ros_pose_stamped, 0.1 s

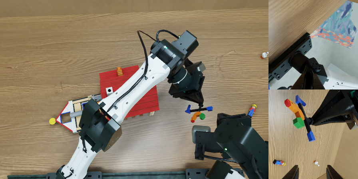R 151 -202 314, 65 1 -76, 76 14 64, 29. L 240 -179 220, -46 -65 -60, -10 -64 76, 8. Camera 34 36 906, 34 -1 -94, -3 -100 0
right_pose: {position: {x: 0.1514, y: -0.2016, z: 0.3137}, orientation: {x: 0.615, y: 0.710, z: 0.228, w: 0.258}}
right_gripper: {position: 0.0291}
left_pose: {position: {x: 0.2397, y: -0.1794, z: 0.2196}, orientation: {x: 0.883, y: -0.147, z: -0.196, w: 0.400}}
left_gripper: {position: 0.0079}

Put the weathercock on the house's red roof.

right_pose: {position: {x: 0.1448, y: -0.1930, z: 0.3085}, orientation: {x: 0.458, y: 0.808, z: 0.211, w: 0.305}}
right_gripper: {position: 0.0281}
left_pose: {position: {x: 0.2341, y: -0.1804, z: 0.2342}, orientation: {x: 0.870, y: -0.159, z: -0.200, w: 0.421}}
left_gripper: {position: 0.0000}
